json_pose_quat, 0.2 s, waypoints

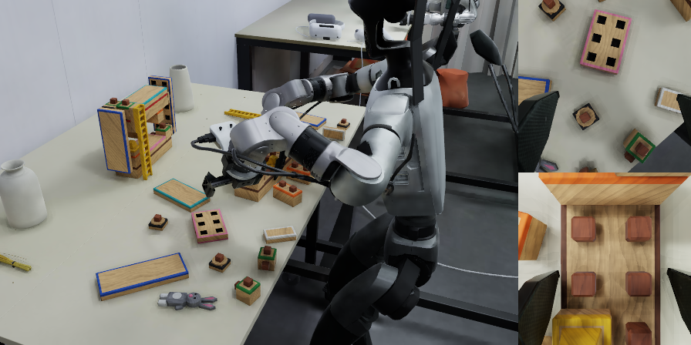R 296 -4 31, 5 50 -87, 99 -10 0, 73. L 254 270 154, 43 -39 -82, -66 -75 1, 82. Camera -87 1000 638, 31 -81 -49, -93 -36 0
{"right": {"position": [0.296, -0.004, 0.031], "rotation": [0.175, -0.717, -0.647, -0.191], "gripper": 0.073}, "left": {"position": [0.254, 0.270, 0.154], "rotation": [0.112, 0.893, -0.333, 0.281], "gripper": 0.082}}

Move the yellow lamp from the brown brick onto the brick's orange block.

{"right": {"position": [0.295, -0.009, 0.045], "rotation": [0.173, -0.720, -0.646, -0.187]}}
